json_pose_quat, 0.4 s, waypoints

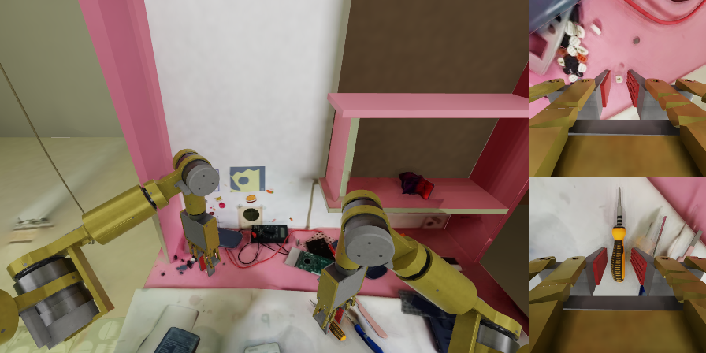R 383 -157 19, 1 0 -100, 54 -84 0, 34. L 534 170 16, 0 0 -100, -58 -81 0, 23. Base. Camera 55 -1 629, 85 1 -53, 1 -100 0
{"right": {"position": [0.383, -0.157, 0.019], "rotation": [0.000, 0.960, 0.281, 0.003], "gripper": 0.034}, "left": {"position": [0.534, 0.170, 0.016], "rotation": [0.001, 0.952, -0.305, -0.001], "gripper": 0.023}, "base": [0.000, 0.000, 0.000]}

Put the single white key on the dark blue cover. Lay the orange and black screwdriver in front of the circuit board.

{"right": {"gripper": 0.028}, "left": {"position": [0.535, 0.171, 0.016], "rotation": [0.001, 0.952, -0.305, 0.000], "gripper": 0.012}}
